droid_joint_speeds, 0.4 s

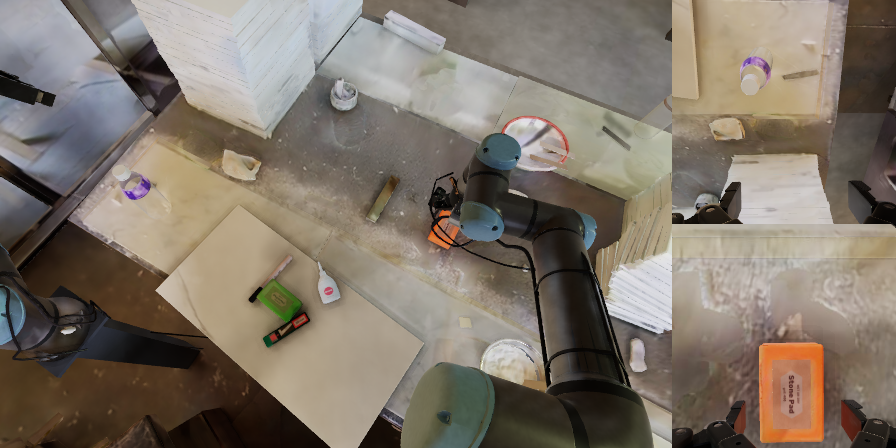R joints 102 -45 68 -113 -90 12, 718 -219 49, 0 0 -100, 0 100 0, 81. L joints 73 -126 112 -103 -82 -17, 379 562 413, 47 1 -88, -2 100 0, 87. Camera 226 -151 907, 36 20 -91, 49 -87 0

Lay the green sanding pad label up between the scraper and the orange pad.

[0.42, -0.19, 0.29, -0.10, 0.00, -0.52, 0.08, 0.00, 0.00, 0.00, 0.00, 0.00, 0.00, 0.00]
